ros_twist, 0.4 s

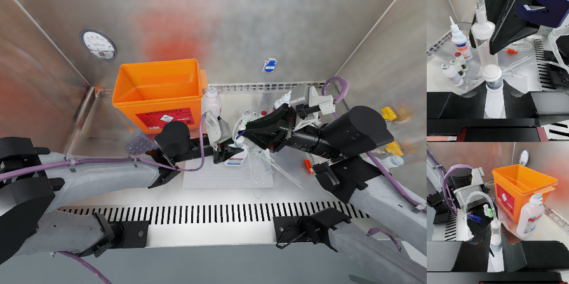R 242 -89 241, 36 93 4, 93 -35 -3, 17. L 239 -90 148, 19 -98 -5, -98 -19 1, 28. Camera 52 -4 559, 44 -2 -90, -3 -100 0

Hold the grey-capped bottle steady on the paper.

right_twist: {linear: {x: -0.003, y: -0.001, z: -0.005}, angular: {x: -0.02, y: 0.03, z: 0.01}}
right_gripper: {position: 0.037}
left_twist: {linear: {x: 0.000, y: 0.002, z: 0.000}, angular: {x: 0.00, y: 0.01, z: 0.01}}
left_gripper: {position: 0.048}
